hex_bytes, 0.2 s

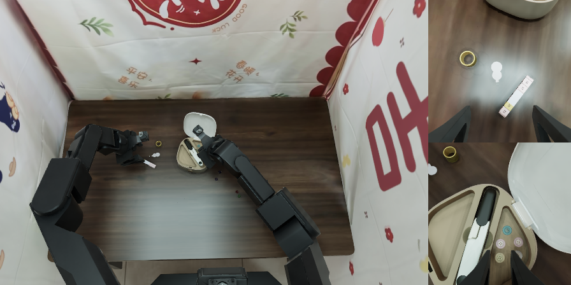R -25 1189 496, -42 81 40, 69 0 73, 19. L -244 1196 486, 50 86 10, 20 0 -98, 59. Camera 1254, 1 91 40, 100 -1 0

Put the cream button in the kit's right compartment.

82E80D7A17FB7FA7FBCB9800800800800800800671
